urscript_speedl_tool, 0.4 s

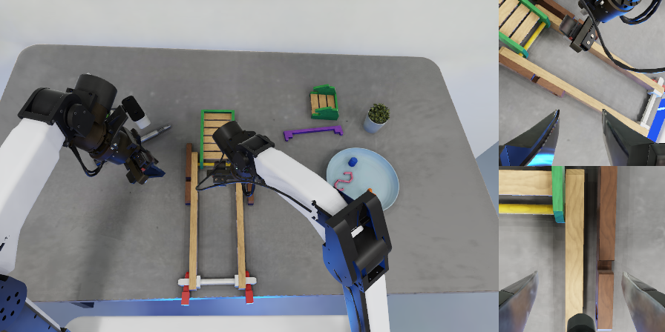R 42 795 395, -1 97 26, 100 0 4, 67. L -139 626 331, 55 83 8, 51 -27 -81, 35. Camera 842, 7 88 48, 100 -8 0

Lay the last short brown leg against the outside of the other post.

speedl(in_tool([-0.002, -0.001, 0.026, 0.00, 0.01, 0.00]), a=5) # right
rq_move(50) # right
speedl(in_tool([0.000, 0.000, 0.000, 0.00, 0.00, 0.00]), a=5) # left
rq_move(146) # left
